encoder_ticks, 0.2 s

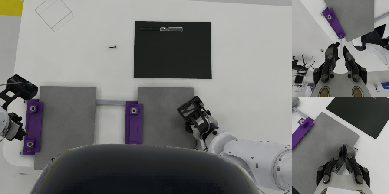R joints -24 -43 -37 -101 -14 29 -14, 336 -117 43, 57 48 -66, 65 -76 1, 0. L joints -58 -54 100 -132 -31 11 -16, 219 343 202, -2 3 -100, -41 -91 -2, 11. Camera 183 0 1062, 18 2 -98, 10 -100 0
1778,1562,1628,896,1894,2380,1887,0,1388,1430,3190,544,1693,2170,1866,11

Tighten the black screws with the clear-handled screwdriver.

1777,1562,1626,897,1896,2379,1891,0,1359,1515,3180,520,1487,2299,1895,5
